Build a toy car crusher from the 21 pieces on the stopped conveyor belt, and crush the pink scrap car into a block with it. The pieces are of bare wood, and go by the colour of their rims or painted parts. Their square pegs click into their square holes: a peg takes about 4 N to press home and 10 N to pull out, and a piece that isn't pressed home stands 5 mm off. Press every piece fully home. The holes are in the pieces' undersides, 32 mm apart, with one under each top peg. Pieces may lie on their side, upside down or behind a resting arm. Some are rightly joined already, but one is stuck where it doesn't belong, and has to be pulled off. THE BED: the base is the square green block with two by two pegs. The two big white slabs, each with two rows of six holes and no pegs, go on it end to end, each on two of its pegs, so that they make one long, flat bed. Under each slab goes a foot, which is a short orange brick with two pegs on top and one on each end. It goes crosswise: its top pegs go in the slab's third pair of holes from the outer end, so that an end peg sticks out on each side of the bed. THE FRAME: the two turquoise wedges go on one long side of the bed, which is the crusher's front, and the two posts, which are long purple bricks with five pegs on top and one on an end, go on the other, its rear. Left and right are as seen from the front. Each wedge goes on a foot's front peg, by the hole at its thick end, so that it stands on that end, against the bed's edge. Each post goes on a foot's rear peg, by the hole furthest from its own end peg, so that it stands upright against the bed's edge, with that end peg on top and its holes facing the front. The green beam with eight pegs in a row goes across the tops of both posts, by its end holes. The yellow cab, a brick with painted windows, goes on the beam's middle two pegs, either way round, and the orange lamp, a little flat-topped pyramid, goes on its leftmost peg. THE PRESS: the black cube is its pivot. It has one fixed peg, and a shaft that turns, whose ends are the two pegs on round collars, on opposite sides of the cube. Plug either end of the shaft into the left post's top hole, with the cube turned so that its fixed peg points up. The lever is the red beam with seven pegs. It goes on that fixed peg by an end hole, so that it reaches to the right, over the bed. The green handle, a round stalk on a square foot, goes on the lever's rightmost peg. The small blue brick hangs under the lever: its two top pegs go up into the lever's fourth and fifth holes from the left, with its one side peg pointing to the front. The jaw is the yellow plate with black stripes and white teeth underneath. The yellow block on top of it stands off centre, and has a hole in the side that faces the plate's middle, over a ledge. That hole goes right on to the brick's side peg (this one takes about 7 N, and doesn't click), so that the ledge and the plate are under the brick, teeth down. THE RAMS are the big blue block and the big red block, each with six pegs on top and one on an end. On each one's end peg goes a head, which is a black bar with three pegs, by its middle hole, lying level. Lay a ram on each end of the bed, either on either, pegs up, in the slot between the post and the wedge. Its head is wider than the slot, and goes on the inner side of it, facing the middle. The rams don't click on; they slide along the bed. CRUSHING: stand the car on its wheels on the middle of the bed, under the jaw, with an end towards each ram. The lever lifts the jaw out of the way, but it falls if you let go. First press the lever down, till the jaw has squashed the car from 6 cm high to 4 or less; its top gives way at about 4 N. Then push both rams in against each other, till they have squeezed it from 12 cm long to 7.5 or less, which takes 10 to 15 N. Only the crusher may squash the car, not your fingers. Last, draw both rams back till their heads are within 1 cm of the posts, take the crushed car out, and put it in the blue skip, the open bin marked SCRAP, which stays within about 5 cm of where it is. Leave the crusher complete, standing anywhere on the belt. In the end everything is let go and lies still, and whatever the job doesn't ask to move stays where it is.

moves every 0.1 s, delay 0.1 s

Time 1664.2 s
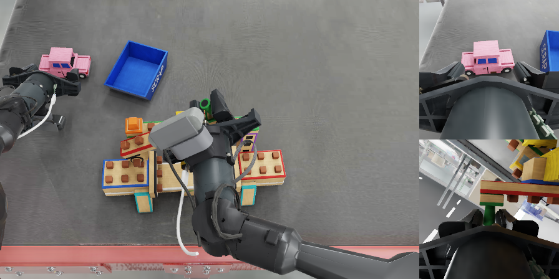C563 R503636343493520598417553483018 L416694398504553585600505492075

R486487499505491501500 L496481501504497495500
R486487500505491500500 L496481501504497495500
R486488499504491501500 L496481501504497495500
R486488499504491501500 L496481501504496495500
R486487500504491501500 L496481501504496495500
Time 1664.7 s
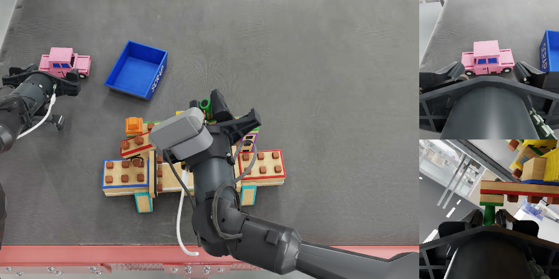C563 R503636343493520598417553483018 L416694398504553585600505492075

R486487499504491501500 L496481501504496496500
R486487499505491501500 L496481501503497496500
R486488500504491500500 L496481501503497496500
R486488499504491501500 L496481501503496495500
